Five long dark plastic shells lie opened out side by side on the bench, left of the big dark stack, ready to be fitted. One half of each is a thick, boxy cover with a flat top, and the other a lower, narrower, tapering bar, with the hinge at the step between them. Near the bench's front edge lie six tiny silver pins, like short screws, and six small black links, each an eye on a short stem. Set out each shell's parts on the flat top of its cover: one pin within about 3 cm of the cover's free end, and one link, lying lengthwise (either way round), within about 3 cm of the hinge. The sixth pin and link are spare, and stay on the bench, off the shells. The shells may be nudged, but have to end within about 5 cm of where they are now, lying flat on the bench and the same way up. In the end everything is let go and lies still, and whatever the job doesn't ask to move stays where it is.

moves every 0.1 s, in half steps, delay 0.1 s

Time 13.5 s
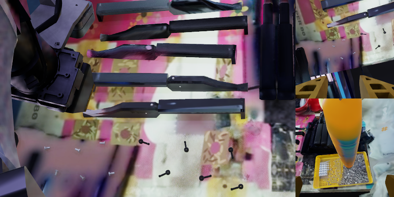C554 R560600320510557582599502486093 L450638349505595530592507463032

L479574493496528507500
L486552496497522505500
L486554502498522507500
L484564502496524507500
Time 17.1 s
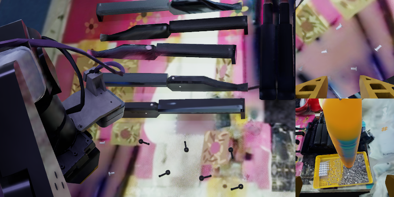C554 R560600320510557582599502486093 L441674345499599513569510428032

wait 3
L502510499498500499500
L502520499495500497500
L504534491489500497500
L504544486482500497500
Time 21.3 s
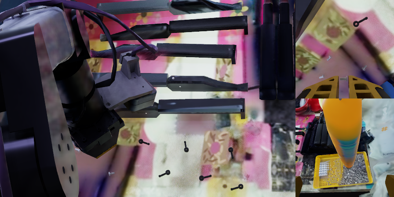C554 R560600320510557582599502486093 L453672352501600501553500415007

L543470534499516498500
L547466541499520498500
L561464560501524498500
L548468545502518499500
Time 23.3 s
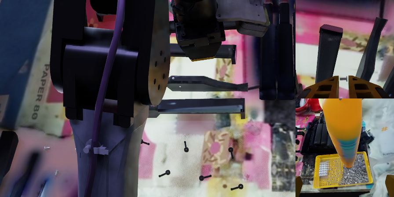C554 R560600320510557582599502486093 L489671386502600500503500400007

L519480509498518499500
L517478508498520499500
L514480506499520498500
L515480508499522498500
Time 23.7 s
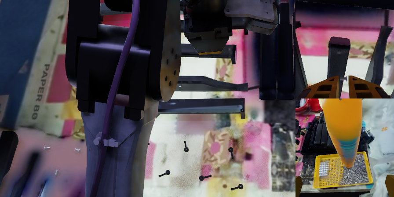C554 R560600320510557582599502486093 L492672389501600499493499400007

L514482506499524498500
L513480509499522498500
L507478502499516498500
L504476499499510498500
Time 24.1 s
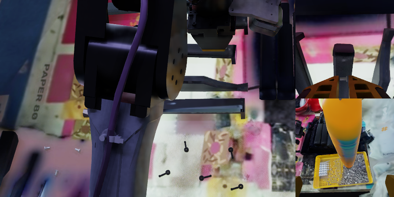C554 R560600320510557582599502486093 L494672391501600499484499401007

L501476498499506498500
L501476498
L501476498
L502478499
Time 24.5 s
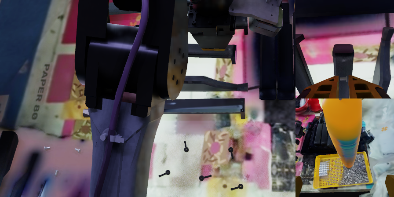C554 R560600320510557582599502486093 L493672391501600498482499402007

L502482499
L502488499
L502492499
L502492499
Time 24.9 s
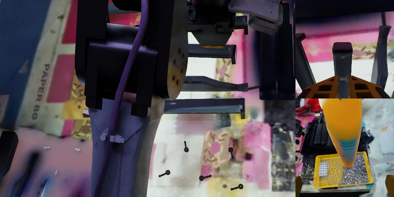C554 R560600320510557582599502486093 L493670390501600498481498402007

L502494501
L502494501
L502494501
L502494501
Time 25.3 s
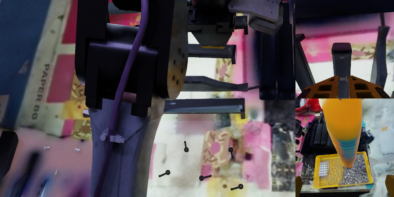C554 R560600320510557582599502486093 L494670390502600498481498402007

L501494502
L501494502
L501494502
L501494502
L501494502
L509508502
L517520501
L515526502
L513532502
L507530502
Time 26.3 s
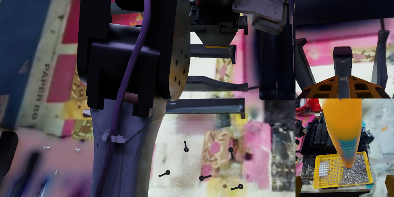C554 R560600320510557582599502486093 L495671390502600498480499402007

L502526501
L502524501
L502524499
L500522500
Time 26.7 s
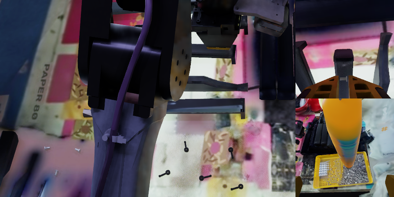C554 R560600320510557582599502486093 L496672390502600499480499402007

L502522499
L502518499
L500516500
L500512500498498501519
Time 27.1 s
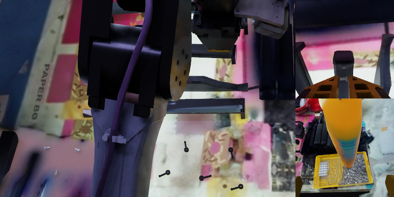C554 R560600320510557582599502486093 L496673391502600499481500402007

L500510500498498501519
L499510498499498502511
L499510498
L499510498
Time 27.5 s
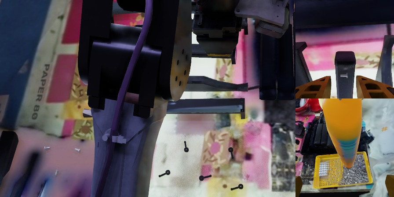C554 R560600320510557582599502486093 L496673391503600500482500402024

L498508499
L498480499
L498452499
L471434487498484501500
L445424474498468501500
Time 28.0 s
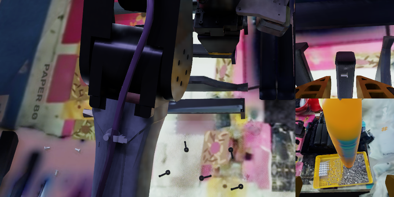C554 R560600320510557582599502486093 L497671391503600500483501401024

L421436458498460501500
L403432453502458499500
L401432460506458498500
L406442471512460497500
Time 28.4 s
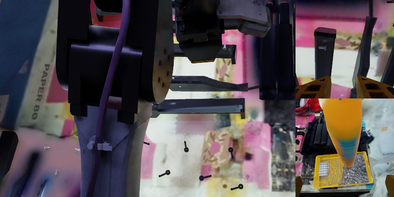C554 R560600320510557582599502486093 L487668384501600495499495400024

L414456477514460498500
L419464477514462498500
L420468481516462498500
L416468482516460498500
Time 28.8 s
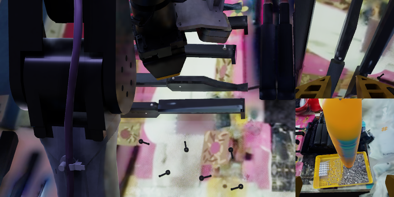C554 R560600320510557582599502486093 L474667376502600494519494402024

L425468486516464498500
L425470486516462499500
L425472484516460499500
L436474487516466499500
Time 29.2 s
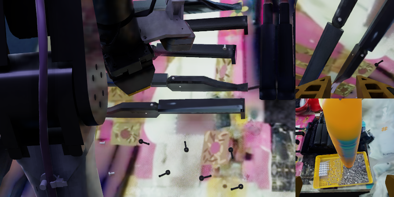C554 R560600320510557582599502486093 L461668371502600496540495408024

L430476487516460499500
L427478485516456499500
L443476489515466500500
L441478490515462500500
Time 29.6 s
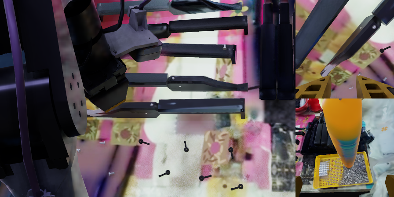C554 R560600320510557582599502486093 L450669366503600497558496419024

L439482490516458499500
L432486482515450500500
L426488482515446502500
L434488488515446502500
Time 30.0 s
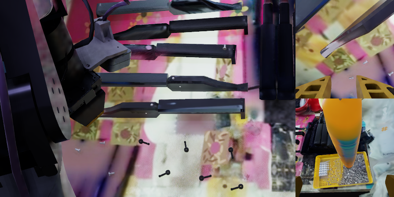C554 R560600320510557582599502486093 L442672362503600498575497434024

L441490492518446503500
L461482501516462504500
L463482502516460504500
L464482506516460504500
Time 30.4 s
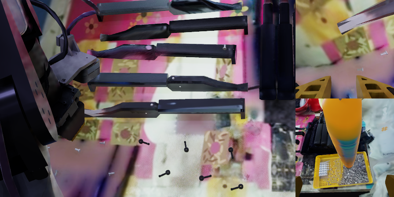C554 R560600320510557582599502486093 L436674359503600500587498450024

L468482503516464504500
L467484501514462504500
L472484504514462504500
L473482506514464504500
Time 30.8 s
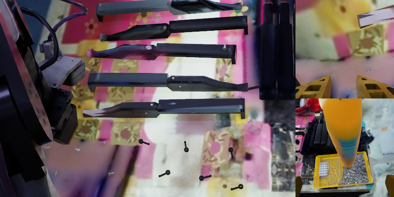C554 R560600320510557582599502486093 L433677358502600501595499468024

L477480507514472504500
L477480507514470504500
L477484507514464504500
L477484507514464504500
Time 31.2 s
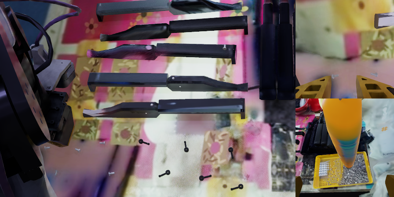C554 R560600320510557582599502486093 L432678358501600502598500481024

L477482509514456504500
L479482508512450505500
L482480509512460505500
L484478509511474503500
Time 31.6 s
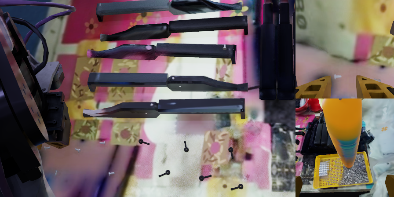C554 R560600320510557582599502486093 L431679358500600504600500501024

L484478509509486504500
L484476509509490504500
L486476508510494505500
L486478508510494505500
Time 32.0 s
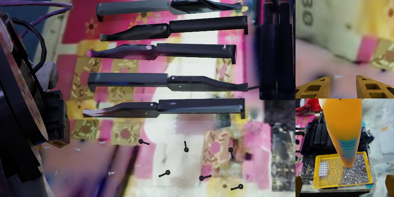C554 R560600320510557582599502486093 L431679358500600504600500506024

L486478508509496504500
L490480507507498504500
L495488504
L499496502
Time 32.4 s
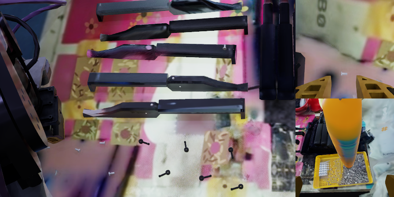C554 R560600320510557582599502486093 L429677359498600507600501508024

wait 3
L501516496493502498500
L501532489489502497500
L501538487488502495500
L502542487486502496500
L502540487486502496500
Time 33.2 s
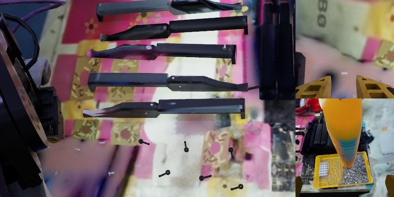C554 R560600320510557582599502486093 L429678359499600506600501508024

L501532489489500497500
L500526492491500498500
L500524492491502498500
L500526492491502498500
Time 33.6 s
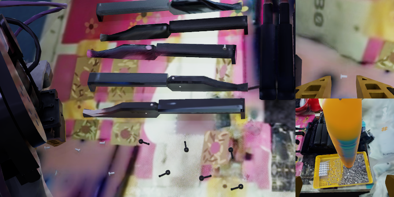C554 R560600320510557582599502486093 L429678359499600506600501508024

L500524492491502498500
L500520492493502498500
L501512496
L499504498498500501495
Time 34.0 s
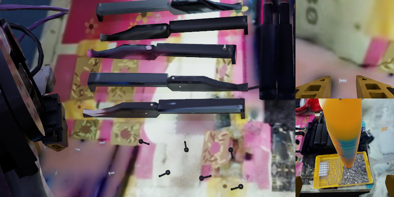C554 R560600320510557582599502486093 L430681358500600503600500508024

L499504498498500501495
L499504498498500501494
L499504498498500501494
L499504498498500501494
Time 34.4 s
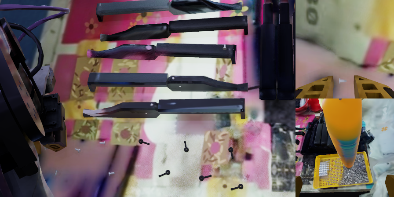C554 R560600320510557582599502486093 L430681358500600503600500508017

L499504498498500501494
L499504498498500501495
L499504498498500501495
L499504498498500501495
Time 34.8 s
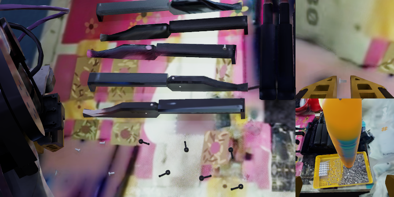C554 R560600320510557582599502486093 L430681358500600503600500508008

L499504498498500501495
L499504498498500501495
L499504496498500501495
L499504498498500501495
L499478498498500501507
L499452498
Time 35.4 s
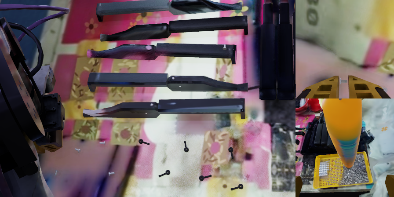C554 R560600320510557582599502486093 L430681358500600503600500508006

L509440523502502499500
L519432553508506500500
L522440554510504499500
L532454562510506499500
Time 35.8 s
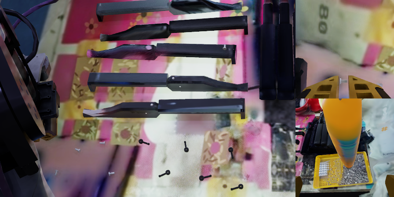C554 R560600320510557582599502486093 L429675364498600506600502506007

L538466562505504496500
L540470576505502496500
L533470557505500496500
L533470557507500496500
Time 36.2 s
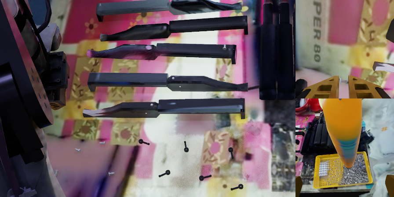C554 R560600320510557582599502486093 L433673374498600509600502503007

L533470559507500496500
L539470578510500497500
L536472560507500496500
L537472558507500496500
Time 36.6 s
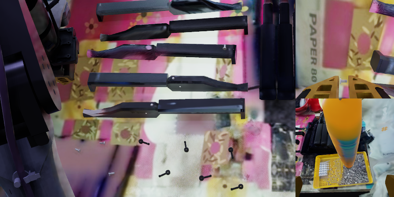C554 R560600320510557582599502486093 L437671386497599514600503500007

L535472563507500496500
L537472579509502495500
L535476559507502496500
L539476556507502496500
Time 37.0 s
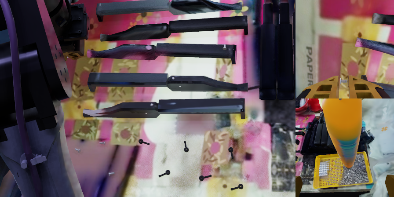C554 R560600320510557582599502486093 L439671396497599517600503499007

L540476559507502496500
L540476576509502495500
L535478559509502495500
L533480545507502496500
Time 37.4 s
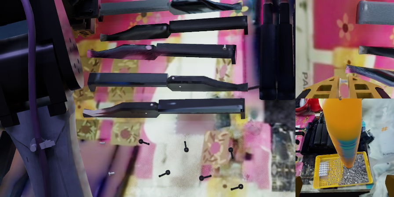C554 R560600320510557582599502486093 L444670408497598522600504497007

L531482537505502496500
L529480544507502496500
L530482539507502496500
L529482529505502496500
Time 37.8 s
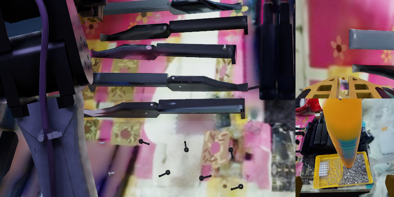C554 R560600320510557582599502486093 L446671414497597524600504496007

L525482522505502496500
L523482521507502496500
L521484521507502496500
L522484525509502495500
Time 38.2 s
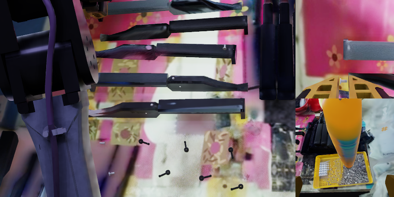C554 R560600320510557582599502486093 L447671416497597525600504495007

L522484527512502497500
L524482524510502497500
L521478523512502497500
L519478522512502497500
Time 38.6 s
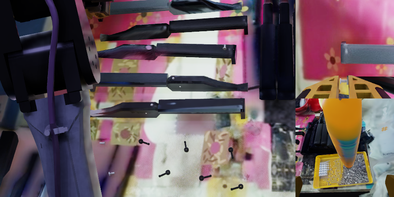C554 R560600320510557582599502486093 L448672417497597525600504494007

L514478521511502495500
L514478521509502495500
L516478518509502495500
L516478518509502495500
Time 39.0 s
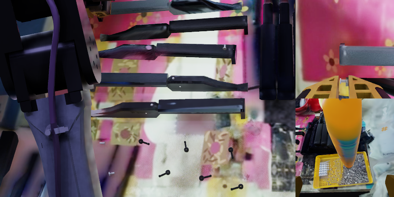C554 R560600320510557582599502486093 L448672418497596527600504494007

L514484513507500496500
L509486510
L504486507
L499488504
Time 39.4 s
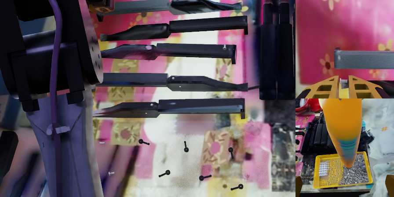C554 R560600320510557582599502486093 L450671419499596528600503493007

L499490502
L499490502
L498490501
L498490501
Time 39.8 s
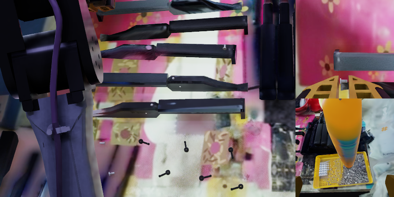C554 R560600320510557582599502486093 L450671420499596529600503494007

L498490501
L498490501
L498492501
L498492501
L498492501
L498492501
L498492501
L498492501
L498492501
L498494501
L499494498
L499494498
L499496498
hold
L499504498
L499506498
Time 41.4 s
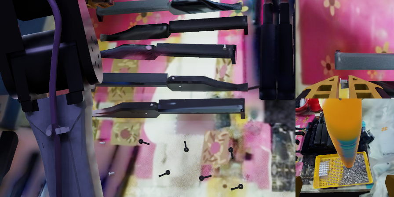C554 R560600320510557582599502486093 L450669420499595530600503494007

L499508498
L501514502
L502520508
L503524512
L504530513
L505542511494500500500
L505550505490500501500
